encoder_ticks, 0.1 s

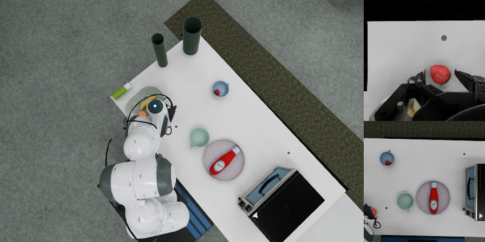R joints 63 24 -8 -140 10 164 106, 284 376 23, 0 0 -100, -87 -49 0, 74. Camera 261 168 1299, 8 10 -99, 77 -63 0
2763,2321,1956,450,2166,3910,3257,74

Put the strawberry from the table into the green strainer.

2763,2324,1958,453,2165,3910,3254,32
